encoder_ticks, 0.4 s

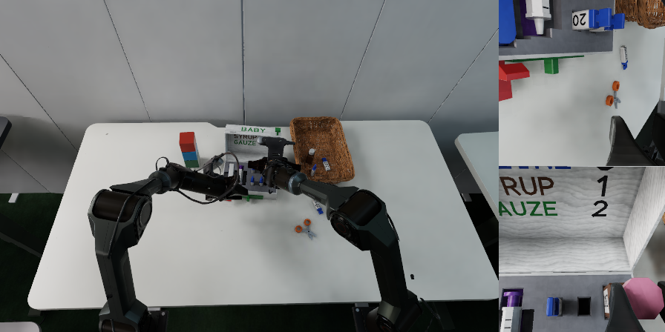R joints 40 127 -90 -56 39 84, 483 -62 107, 66 -8 -74, -12 -99 0, 27. L joints -13 117 -65 -75 53 44, 359 50 124, 6 -81 -58, -8 -58 81, 24. Camera -89 43 963, 55 -2 -84, -2 -100 1
2506,3494,1020,1415,2489,3000,27,1904,3382,1306,1195,2649,2548,24

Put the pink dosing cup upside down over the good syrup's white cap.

2505,3505,1042,1384,2464,3037,16,1904,3382,1306,1195,2649,2548,24
